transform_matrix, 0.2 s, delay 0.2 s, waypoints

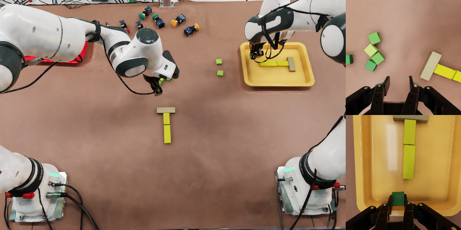R 567 -413 52, -1 -3 -100, -100 -3 1, 27. L 371 65 76, 2 0 -100, -92 -38 -1, 44. Camera -179 -14 1016, 41 0 -91, -2 -100 -1
right matrix: 0.032 -0.999 -0.013 0.567 -0.999 -0.032 -0.028 -0.413 0.027 0.013 -1.000 0.052; gripper: 0.027
left matrix: 0.381 -0.924 0.016 0.371 -0.924 -0.382 0.000 0.065 0.006 -0.014 -1.000 0.076; gripper: 0.044

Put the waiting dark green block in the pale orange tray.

right matrix: -0.044 -0.999 0.004 0.547 -0.999 0.044 -0.002 -0.430 0.002 -0.004 -1.000 0.043; gripper: 0.000
left matrix: 0.001 -1.000 -0.004 0.419 -1.000 -0.001 0.007 0.078 -0.007 0.004 -1.000 0.080
